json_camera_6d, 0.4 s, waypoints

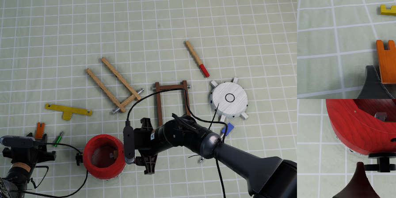R -39 144 1013, -50 34 80, -8 -93 35, 47. L -327 114 1099, 7 -54 84, 100 7 -4, 37. Camera 1074, 0 -37 -93
{"right": {"position": [-0.039, 0.144, 1.013], "rotation": [-0.863, -0.114, -0.493, -0.078, -0.932, 0.353], "gripper": 0.047}, "left": {"position": [-0.327, 0.114, 1.099], "rotation": [0.038, -0.839, -0.544, 0.997, 0.068, -0.036], "gripper": 0.037}}

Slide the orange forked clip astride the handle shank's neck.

{"right": {"position": [-0.039, 0.144, 1.013], "rotation": [-0.863, -0.114, -0.493, -0.078, -0.932, 0.353], "gripper": 0.047}, "left": {"position": [-0.327, 0.111, 1.100], "rotation": [0.050, -0.834, -0.549, 0.996, 0.081, -0.032], "gripper": 0.038}}
